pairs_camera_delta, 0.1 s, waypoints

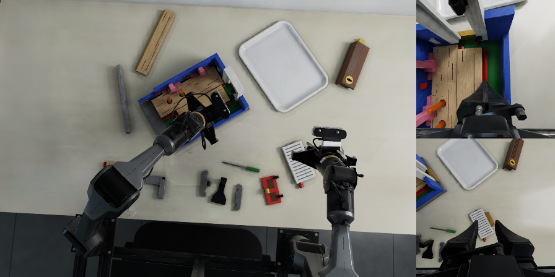R 301 32 1165, 3 -27 96, 100 9 0, 37. L 0 -73 1301, 26 -20 95, 47 88 6, 0. Camera 1315, 0 -14 -99

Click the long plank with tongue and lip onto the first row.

R: position x=+0 y=+0 z=+0 rotation rx=+0.0 ry=+0.3 rz=+0.0 grip=+2 | L: position x=-15 y=-23 z=+4 rotation rx=+1.3 ry=-0.3 rz=-1.0
